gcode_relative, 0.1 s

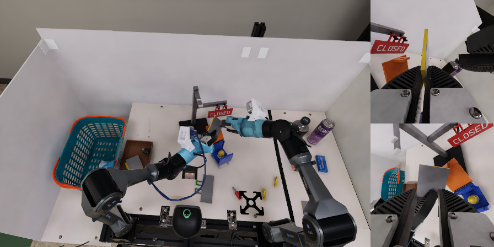R 325 -94 272, 48 58 -66, 7 -77 -63, 31. L 331 -51 212, 73 -67 -11, -48 -62 62, 5. Camera -142 44 952, 57 2 -82, 6 -100 1

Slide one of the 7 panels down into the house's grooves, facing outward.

T1 G91 G1 X-5.8 Y0.5 Z2.9 A-1.5 B-2.3 C3.1 S20.5
T2 G91 G1 X-2.6 Y0.4 Z-1.4 A3.9 B-1.2 C-1.1 S0.0
